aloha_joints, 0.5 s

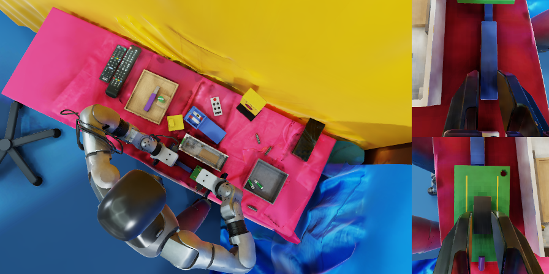R joints -38 -60 48 -24 15 28 52, 181 -76 36, -8 57 -82, 99 10 -3, 16. L joints -80 69 -123 -22 -50 -6 -1, 163 48 16, 8 -70 -71, -99 -12 1, 16. Camera 184 -74 1131, 11 8 -99, 62 -78 0
[-1.390, 1.198, -2.146, -0.389, -0.877, -0.107, -0.013, 0.19, -0.659, -1.046, 0.840, -0.413, 0.263, 0.487, 0.907, 0.19]

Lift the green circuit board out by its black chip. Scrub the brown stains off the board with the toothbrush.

[-1.390, 1.198, -2.146, -0.389, -0.877, -0.107, -0.013, 0.00, -0.672, -0.997, 0.866, -0.445, 0.258, 0.550, 0.892, 0.00]
